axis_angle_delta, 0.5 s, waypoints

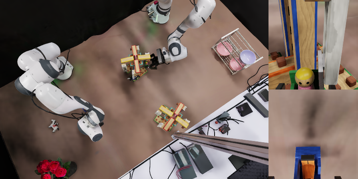R 417 -511 58, -71 -10 -70, 14 -99 0, 68. L 336 121 70, -38 -82 -42, -91 42 1, 52. Camera 724 -233 1329, -19 12 -97, 53 85 0

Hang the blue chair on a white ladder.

right position: -1.2 -0.4 -2.8; rotation: -0.51 -0.85 0.13 0.5; gripper: 6.9
left position: 0.0 0.0 0.0; rotation: 0.83 -0.47 -0.29 0.1; gripper: 5.1
